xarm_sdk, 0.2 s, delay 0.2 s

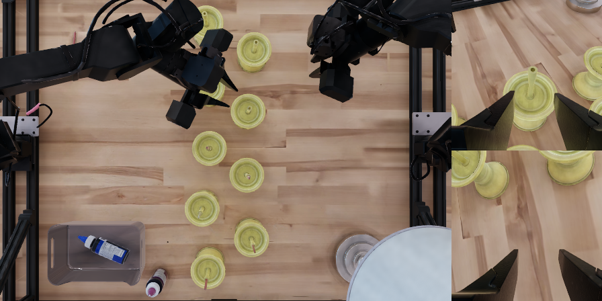R 164 -186 108, -20 43 -88, 94 -17 -30, 31. L 101 -7 143, -36 -73 -58, -90 43 1, 30. Camera -7 -5 852, 0 0 -100, 0 -100 0
right.set_servo_cartesian([164.0, -186.2, 108.0, -161.1, -21.7, 72.4])
right.set_gripper_position(331)
left.set_servo_cartesian([100.9, -7.1, 143.3, 178.7, -54.9, -114.7])
left.set_gripper_position(319)

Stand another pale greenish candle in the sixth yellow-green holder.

right.set_servo_cartesian([175.0, -206.1, 95.9, -162.3, -16.3, 64.2])
right.set_gripper_position(345)
left.set_servo_cartesian([102.0, -9.5, 143.2, 178.0, -53.2, -116.6])
left.set_gripper_position(320)
